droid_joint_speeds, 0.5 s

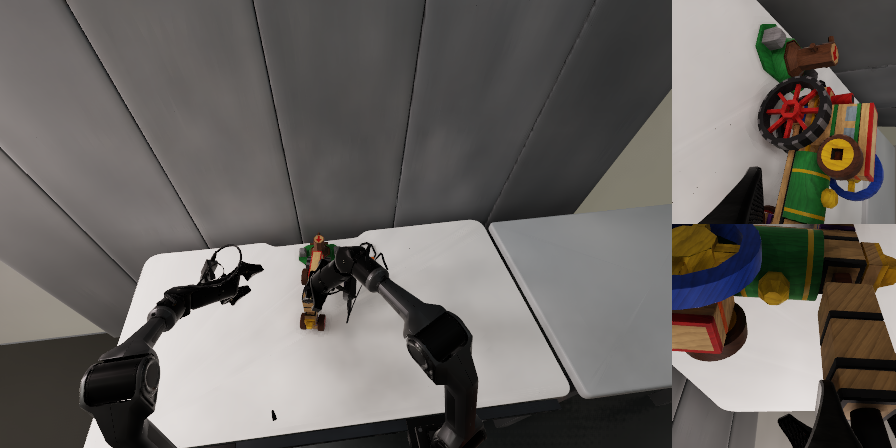R joints 28 111 -91 30 57 115, 363 7 207, 10 50 -86, -98 18 -1, 31. L joints 3 99 -62 -80 42 34, 435 170 202, 55 -65 -53, 17 -54 83, 90. Camera -75 -47 1007, 65 -4 -76, -9 -100 -3

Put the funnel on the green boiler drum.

[0.00, 0.00, 0.01, 0.00, 0.00, 0.00, 1.00, 0.00, 0.00, 0.00, 0.00, 0.00, 0.00, 0.09]
